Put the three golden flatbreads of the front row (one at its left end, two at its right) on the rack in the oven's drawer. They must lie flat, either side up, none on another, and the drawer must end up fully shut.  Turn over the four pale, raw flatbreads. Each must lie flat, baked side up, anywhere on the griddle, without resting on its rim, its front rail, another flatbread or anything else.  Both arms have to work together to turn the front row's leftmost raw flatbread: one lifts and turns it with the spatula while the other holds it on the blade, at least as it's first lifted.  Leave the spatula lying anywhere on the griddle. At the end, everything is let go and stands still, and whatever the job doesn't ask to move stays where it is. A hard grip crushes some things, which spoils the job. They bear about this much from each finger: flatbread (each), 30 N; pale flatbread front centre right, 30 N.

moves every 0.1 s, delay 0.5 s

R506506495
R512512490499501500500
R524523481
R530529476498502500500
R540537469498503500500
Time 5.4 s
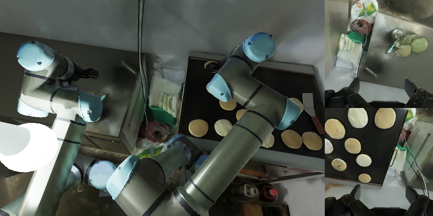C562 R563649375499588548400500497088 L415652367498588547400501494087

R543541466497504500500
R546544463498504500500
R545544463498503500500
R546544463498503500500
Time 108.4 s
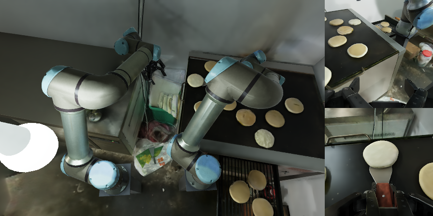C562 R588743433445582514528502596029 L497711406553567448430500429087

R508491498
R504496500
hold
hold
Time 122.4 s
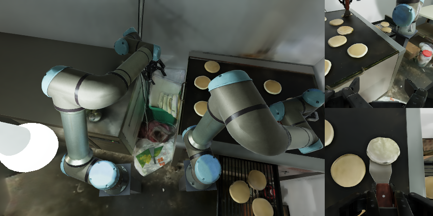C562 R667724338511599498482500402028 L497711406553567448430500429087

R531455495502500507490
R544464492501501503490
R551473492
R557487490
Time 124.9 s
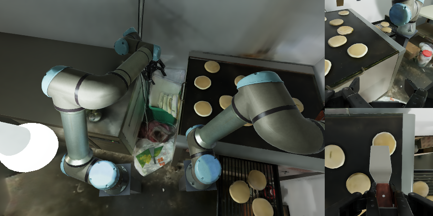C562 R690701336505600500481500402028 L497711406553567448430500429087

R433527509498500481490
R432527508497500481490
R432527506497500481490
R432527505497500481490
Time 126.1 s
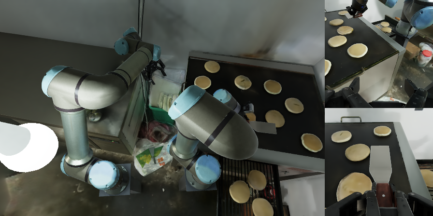C562 R615731347572569489483502402028 L497711406553567448430500429087

R478522498500500494490
R489525499
R498525500
R499523501
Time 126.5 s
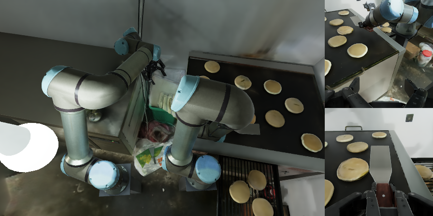C562 R592741346584552487483502401028 L497711406553567448430500429087

R500513500
R500506500
R499500500500500500520
R499500500499500500520
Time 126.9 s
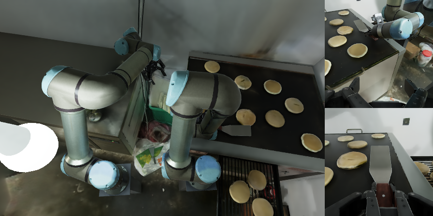C562 R586749346587548486483503402028 L497711406553567448430500429087

R499500500500500500520
R499499501500499500513
R495492501
R491486500
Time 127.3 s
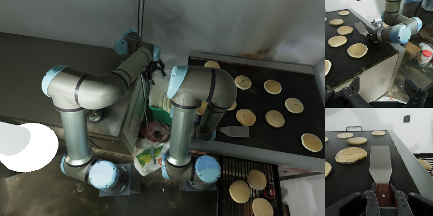C562 R586753346587547486483503401028 L497711406553567448430500429087

R486475502
R483471503
R484472503
R487478502
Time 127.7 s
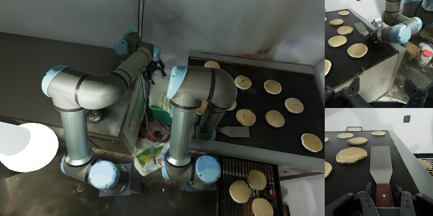C562 R586752346587547487484502401048 L497711406553567448430500429087

R494489501
R497495501
hold
hold
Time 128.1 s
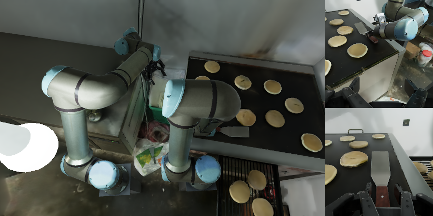C562 R580743346587547487484502401048 L497711406553567448430500429087

hold
hold
R506499493500504501500
R512497485500508503500
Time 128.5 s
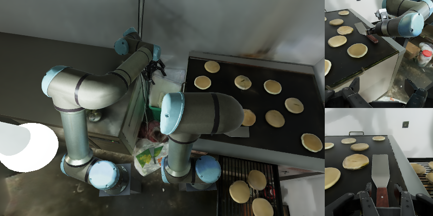C562 R579740347587547487484502401048 L497711406553567448430500429087

R522495470500516505500
R528494461500520507500
R536496448501526509500
R540498442501529510500
R541501435502533511500
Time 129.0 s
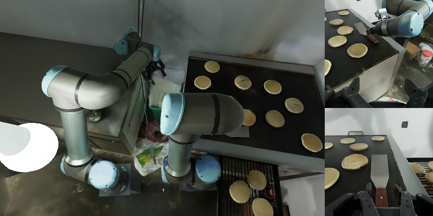C562 R580739345586549483479502402048 L497711406553567448430500429087

R540504434503534511500
R537507434505535511506
R535509435506535510506
R532509436507535509506
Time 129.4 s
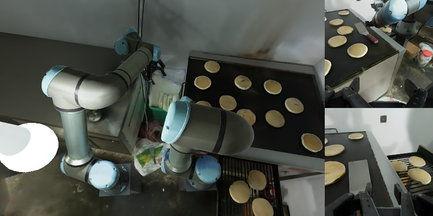C562 R592738327571557460451500413048 L497711406553567448430500429087

R530510437507535509500
R527509439509535508500
R525510439509535507500
R521510440510535506500
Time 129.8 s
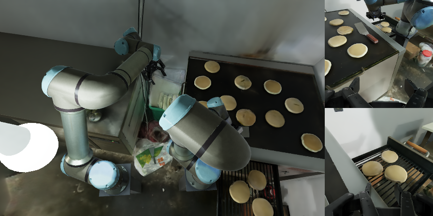C562 R606740303539568438419495442054 L497711406553567448430500429087

R520510440511535505500
R516510442512535503500
R514510442512534502500
R511510444511534501500
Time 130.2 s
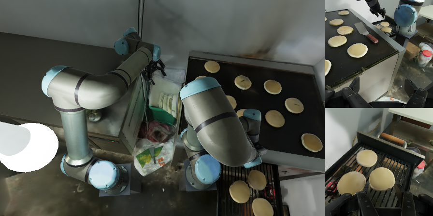C562 R616743280503578437402490483054 L497711406553567448430500429087

R510510444512535501500
R507510446512535499500
R505510445512535498500
R501509447511535496500
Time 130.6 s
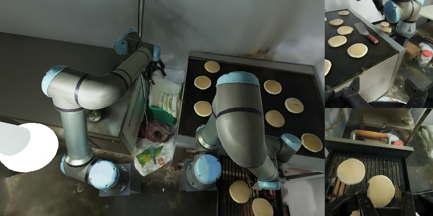C562 R622747259474585454404484525054 L497711406553567448430500429087

R500509446510535495500
R497509448510535494500
R495510448509535493500
R492510449509535492500
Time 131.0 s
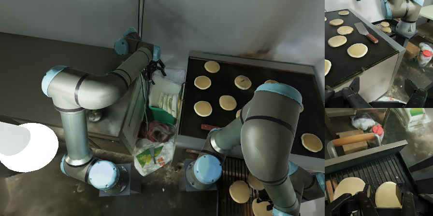C562 R625750238461591483424479561054 L497711406553567448430500429087

R490510449508535491500
R488509450507534490500
R486509451506534490500
R485510458504530491500
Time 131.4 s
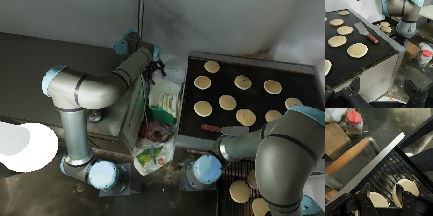C562 R625754219467594512456474586054 L497711406553567448430500429087

R486512463503527492500
R491524481502518494500
R495536495501512496500
R499544510501504499500
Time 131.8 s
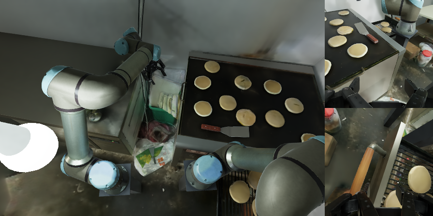C562 R621757200489595530493469595054 L497711406553567448430500429087

R500543513
R502534516
R502526516
R503513519
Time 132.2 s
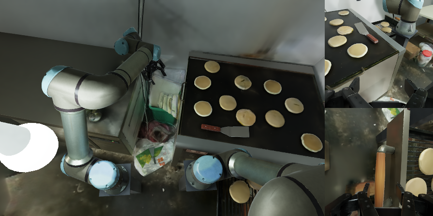C562 R617765191505594534515466593054 L497711406553567448430500429087

R503506522
R505500532
R506500540
R508500556
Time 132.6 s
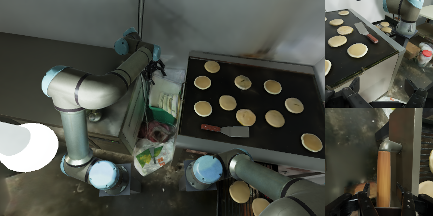C562 R618777196506594534516466593054 L497711406553567448430500429087

R510500563
R511500571
R511500569
R511500570
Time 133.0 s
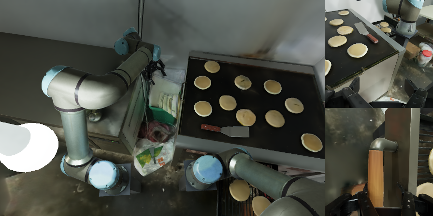C562 R619779207506594534516465592055 L497711406553567448430500429087

R511500570
R511500570
R511500570
R511500570
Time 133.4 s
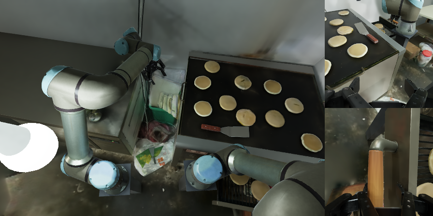C562 R623779231506594534516466593055 L497711406553567448430500429087

R511500569
R510500565
R509500561
R507500547
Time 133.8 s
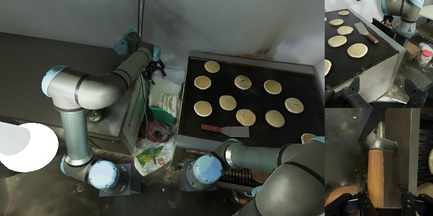C562 R628779256506594534516466593055 L497711406553567448430500429087

R505500536
R502500517
R500500508
hold
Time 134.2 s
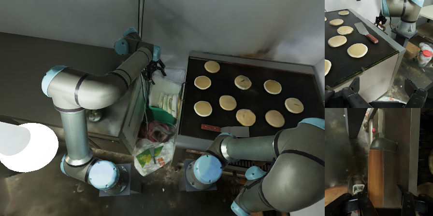C562 R632779280506594534516466593055 L497711406553567448430500429087

hold
R500501501
R500501502
R500501503
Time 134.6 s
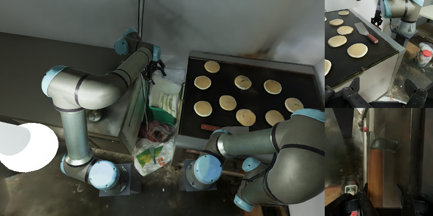C562 R634779289506594534516466593055 L497711406553567448430500429087

R500500503
R500500503
R500500503
R501500504
R501500504
R501500504
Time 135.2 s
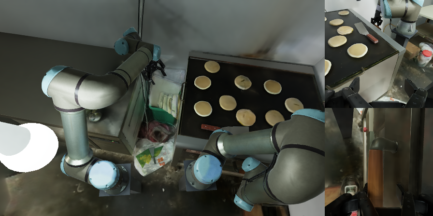C562 R634779289506594534516466593055 L497711406553567448430500429087

R500500503
R500500504
R500500500
hold
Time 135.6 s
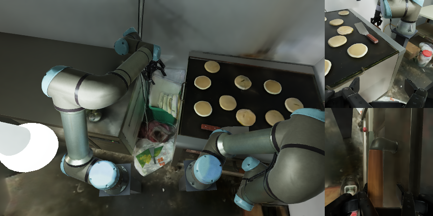C562 R634779290506594534516466593055 L497711406553567448430500429087

R499500499
hold
hold
hold
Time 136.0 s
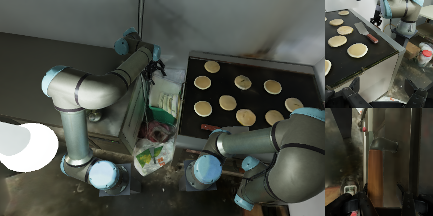C562 R634779291505594533516466593055 L497711406553567448430500429087

R499493493
R498485485
R498467479
R498454479
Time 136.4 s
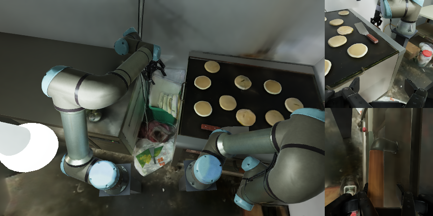C562 R634779290506594534516465592055 L497711406553567448430500429087

R498445479
R498446480
R499457484
R499468488
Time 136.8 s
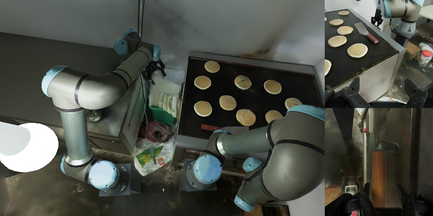C562 R633774287505594534516465592055 L497711406553567448430500429087

R499485493
R500493496
hold
hold
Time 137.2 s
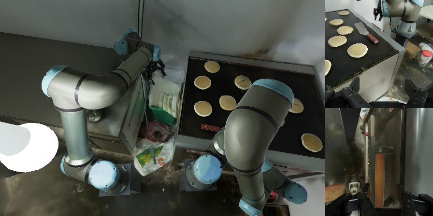C562 R632755280506594534516465592055 L497711406553567448430500429087

hold
hold
hold
hold
